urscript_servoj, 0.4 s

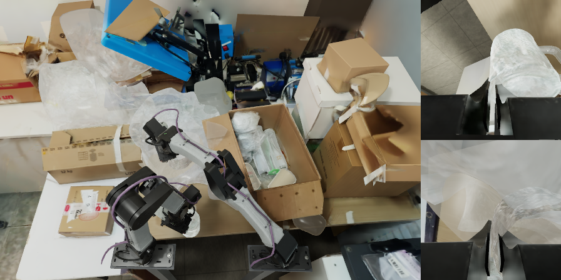R joints 49 152 136 -50 7 23, 385 194 187, 35 21 -91, 42 -91 -4, 7. L joints -40 98 21 -17 -4 -106, 113 106 107, 0 9 -100, 92 -40 -4, 6. Camera -154 20 1149, 55 -1 -83, 1 -100 2
servoj([0.8482, 2.6612, 2.3721, -0.8759, 0.1276, 0.3965]) # right
rq_move(234) # right
servoj([-0.6918, 1.7034, 0.3685, -0.2908, -0.0622, -1.8571]) # left
rq_move(236) # left

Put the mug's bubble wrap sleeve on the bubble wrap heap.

servoj([0.8400, 2.6955, 2.4304, -0.8284, 0.1606, 0.4266]) # right
rq_move(255) # right
servoj([-0.7080, 1.8072, 0.3885, -0.1644, -0.0882, -1.9324]) # left
rq_move(255) # left
